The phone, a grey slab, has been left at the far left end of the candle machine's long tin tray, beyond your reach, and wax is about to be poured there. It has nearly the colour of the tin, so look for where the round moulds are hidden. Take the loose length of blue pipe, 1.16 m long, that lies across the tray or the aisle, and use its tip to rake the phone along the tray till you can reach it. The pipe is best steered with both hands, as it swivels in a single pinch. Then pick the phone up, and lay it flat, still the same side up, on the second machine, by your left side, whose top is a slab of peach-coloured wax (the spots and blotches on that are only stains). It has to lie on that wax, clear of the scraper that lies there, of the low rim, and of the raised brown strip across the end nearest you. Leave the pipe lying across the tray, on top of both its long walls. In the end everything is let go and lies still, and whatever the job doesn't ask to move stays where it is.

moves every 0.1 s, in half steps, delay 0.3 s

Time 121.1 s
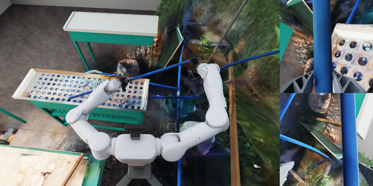C559 R593721445482564575472424559082e599683320 L466760438534567566529559425022e391731341

R507470471 L434526499477476504490
R507470471 L440532500475476503490
R507472472 L449534499476476501490
R507478477e514514482 L458538498476476501490
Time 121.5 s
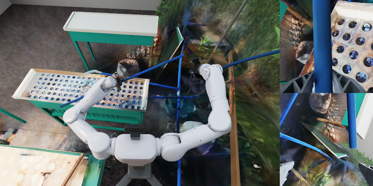C559 R595717440482564574472424559082e600684315 L452764438522577559538549422022e390726341

R506482481e511516487 L462540498477476499490
R502486490 L463540500478474500490
R499490497 L461540502478474502490
R498496499 L465542501478476502490
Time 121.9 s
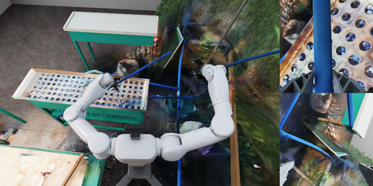C559 R596712434483565574472424559082e603685311 L442773437513588545554532422022e392720344

L473544502479474498490
L478548502478474496490
L480548501478476496490
L485556500486482499490
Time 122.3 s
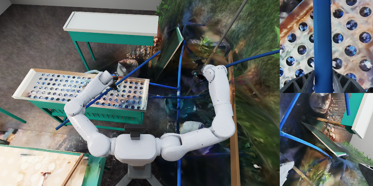C559 R596711434482564575473424559082e603686310 L437782437508594532569518430022e396710348

L487562501493490502490
L494570493494496498490e516510513
L498562495e517502511
L490544498
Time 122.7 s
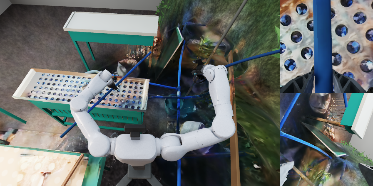C559 R596711434482564575472424559082e603686310 L433792437506597524578510438022e402710352

L496536499
L500536496
L500530496
L499524497e512494507
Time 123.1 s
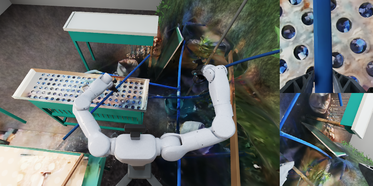C559 R596711434482564575472424559082e603686310 L433802437507597523578509438022e404712354

L499520497e514490508
L494514500
L496514500
L498518499
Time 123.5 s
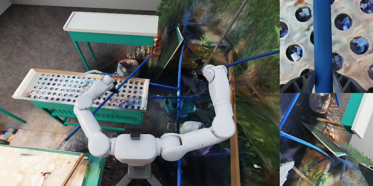C559 R596711434482564575472424559082e603686310 L433807437507597522578508438022e405713355

L500520496
L500512496e509494506
L500508496e509492506
L496508494
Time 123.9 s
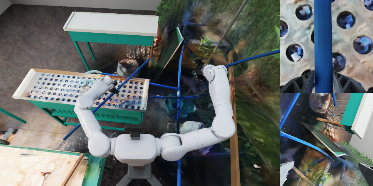C559 R596711434482564575472424559082e603686310 L433808437507597523578509438022e406713356

L498508495
L498508495
L498508495
L498508493
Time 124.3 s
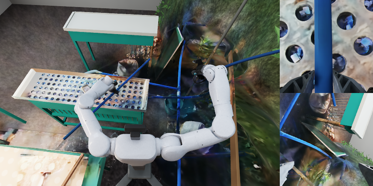C559 R596711434482564575472424559082e603686310 L433808437507597523578509438022e407712356

L498508493
L498508495497500501520
L498508493497500501520
L498508495497500501516
L499504497
hold
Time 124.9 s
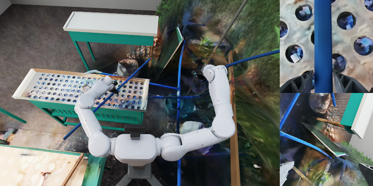C559 R596711434482564575472424559082e603686310 L433809437507597523578509438039e408712356

hold
hold
L494474500500500500518
L487448501500500500518
L472438510507490498519
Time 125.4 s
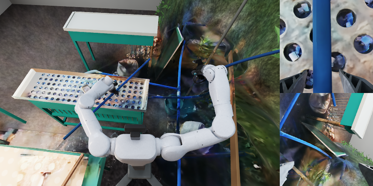C559 R596711434482564575472424559082e603686310 L433810437507597522578509438041e407712356

L461444512511480500511
L451454509512472498515e465474473
L448460512514468497510e468478472
L435470511513468499509
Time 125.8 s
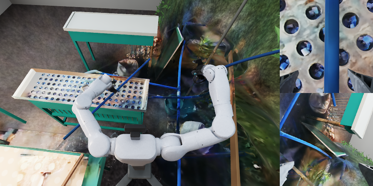C559 R596711434482564575472424559082e603686310 L429801437505597524581510442066e404708354

L435476511512468496505
L435480513512470496500
L437486514514470497500
L435492511512470496500
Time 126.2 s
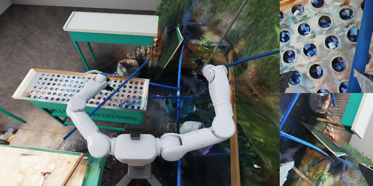C559 R596711434482564575472424559082e603686310 L417795439499594533592514463080e398706348

L434498508510472497500e488496487
L431500511512472498500e491496490
L426498512513472501500
L428504512512472498500
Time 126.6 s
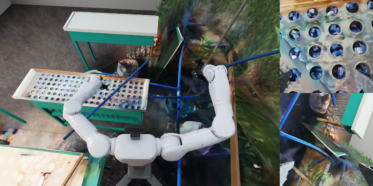C559 R596711434482564575472424559082e603686310 L404793442493591540598514485082e393707344

L429510511510472497500
L430514509512472498500
L432514509512470498500
L432520508512468498500
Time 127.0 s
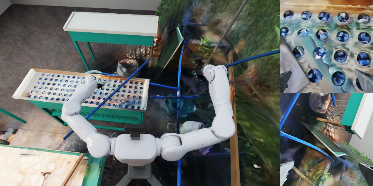C559 R596711434482564575472424559082e603686310 L388794445484587546599513509082e391708343

L434522510513468499500
L441528509512468498500
L450528508512470498500
L470520505507480498500
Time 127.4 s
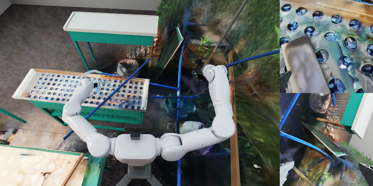C559 R596711434482564575472424559082e603686310 L374797447474583549594510532082e391713343

L477520504506482500500
L478518506509480499500
L481522503507482498500
L486516503504486500500
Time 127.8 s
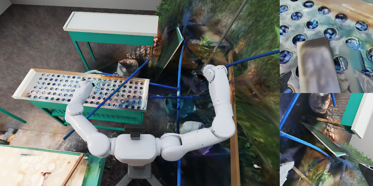C559 R596711434482564575472424559082e603686310 L366801448467580549588508547082e393717345

L493514502503492499500
L495512502503494499500
L495514502503494499500
L497514503503494499500
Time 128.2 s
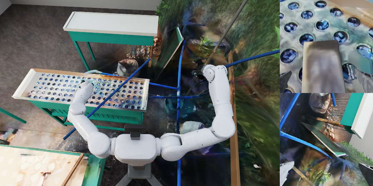C559 R596711434482564575472424559082e603686310 L362805449461578548582505557082e395721347

L497514501503494499500
L497512501
L499506502
hold
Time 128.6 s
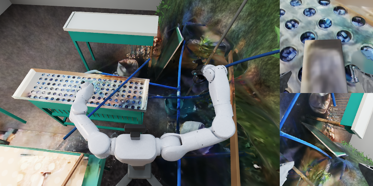C559 R596711434482564575472424559082e603686310 L361808449460578548579504561082e396723348

hold
hold
hold
hold
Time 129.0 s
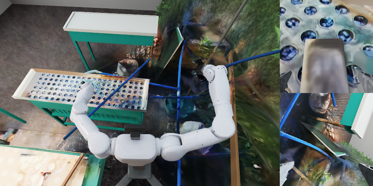C559 R596711434482564575472424559082e603686310 L361809449459578548579503561082e397724348

hold
L499508502
L498518506
L497526501
L499524497
L499520497
L500516500
L500516500
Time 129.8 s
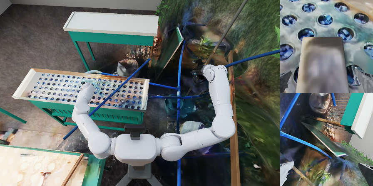C559 R596711434482564575472424559082e603686310 L361812450460578548579503561082e399726349

L500514500
L498512499
L498512499
L501508498500498500468
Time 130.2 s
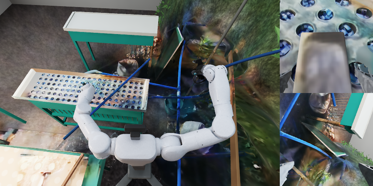C559 R596711434482564575472424559082e603686310 L361816449459578548579503561082e401729350

L501502498500498500468
L502500501500500500475
L502500501500500500475
L500500500500500500475
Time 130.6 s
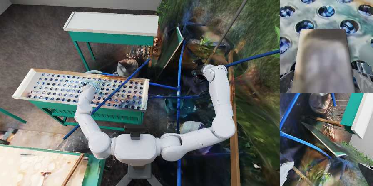C559 R596711434482564575472424559082e603686310 L361817449459578548578503562076e401730350

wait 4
L500484500
L500468500
L496448500
L494440498
L492434493
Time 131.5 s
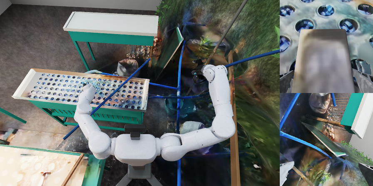C559 R596711434482564575472424559082e603686310 L361816449459578547578503562076e400729350

L491430486
L486430475
L485434466
L483444457502498501490
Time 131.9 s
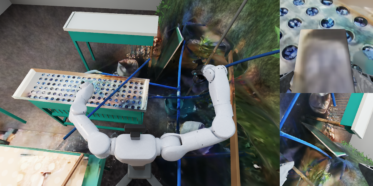C559 R596711434482564575472424559082e603686310 L361805447459578547578504562076e394721346

L483452450502494501490
L481460445503490499490
L482464443503488499490e462498438
L479472440502488501490e467504437
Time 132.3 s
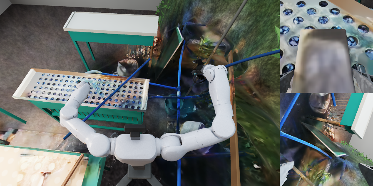C559 R596711434482564575472424559082e603686310 L358794439458578547578504563076e385714336

L483478440503488499490
L482480437503490499490
L481478439503490499490
L480482436503490499490
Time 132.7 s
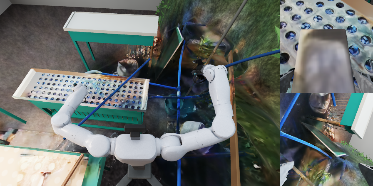C559 R596711434482564575472424559082e603686310 L354788425454578543571504570076e378713323

L482484437503490499490
L482486437502490501490
L482486437502492501490
L482488437503492499490
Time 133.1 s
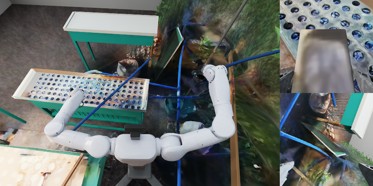C559 R596711434482564575472424559082e603686310 L351786413452578540567503574076e374714312

L481490434503490499490
L483490435502492501490
L483492435502492501490
L483492435503492499490
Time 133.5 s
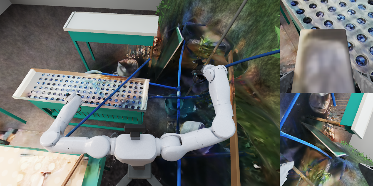C559 R596711434482564575472424559082e603686310 L347784398449578537561503579076e372717298

L483494435503492499490
L482494432502492501490
L482494432502492501490e512502438
L483496433502492501490e515498439
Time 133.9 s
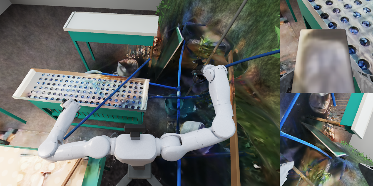C559 R596711434482564575472424559082e603686310 L343783384447577534557502582076e373720285

L482498431500492500490
L483500429500492500490
L482498431500492500490
L484500431500492500490
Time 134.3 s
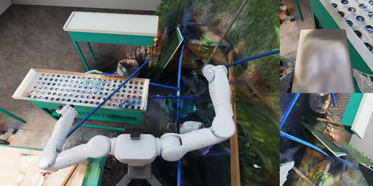C559 R596711434482564575472424559082e603686310 L340782371445577532552502585076e375722272

L482498431502492501490
L483500429500492500490
L483500429500492500490
L484500431500492500490
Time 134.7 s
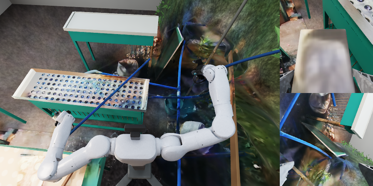C559 R596711434482564575472424559082e603686310 L337782359444577530548501588076e380723262

L483500429499492502490e534484451
L484500431499492502490e536482452
L484500427500492500490
L483500429500492500490
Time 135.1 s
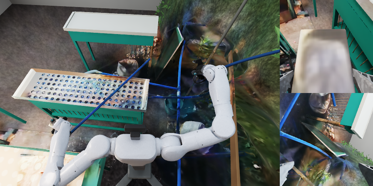C559 R596711434482564575472424559082e603686310 L334783345443577527544501590076e387723251

L482500426499490502490
L485502429500492500490
L485502429500492500490
L484502427499490502490
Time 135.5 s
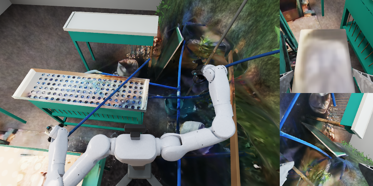C559 R596711434482564575472424559082e603686310 L331783329441577523538501592076e396720241

L486504428499490502490
L488504428500492500490e541480473
L486506426500492500490e540478475
L482504422497490501490
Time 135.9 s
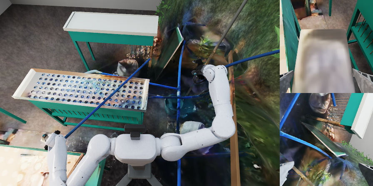C559 R596711434482564575472424559082e603686310 L328783317440577521534501594076e403719235

L485506425500488500490
L486508426500488500490
L487510424498490499490
L486510426498490499490
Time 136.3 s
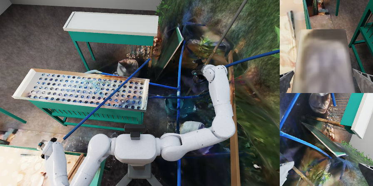C559 R596711434482564575472424559082e603686310 L326784303439577518529500596076e411716231

L486510426500488500490
L488512426500488500490
L487512424500488500490
L488516426500486500490
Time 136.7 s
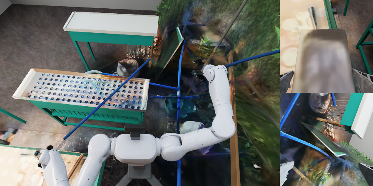C559 R596711434482564575472424559082e603686310 L323786288438577513521500598076e418715227

L488518426498486499490
L489522431500492500490
L490526434
L491536436
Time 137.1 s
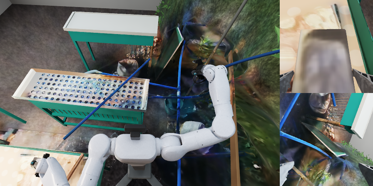C559 R596711434482564575472424559082e603686310 L320789274437577508513500599076e423716226

L492540445
L496528466
L498528478
L497530486
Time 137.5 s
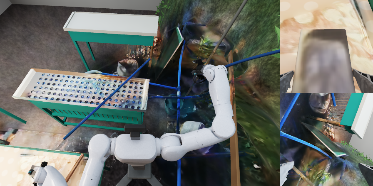C559 R596711434482564575472424559082e603686310 L319795263437577508512500599076e425716225

L499532487
L498518495
L499516497
L498516499
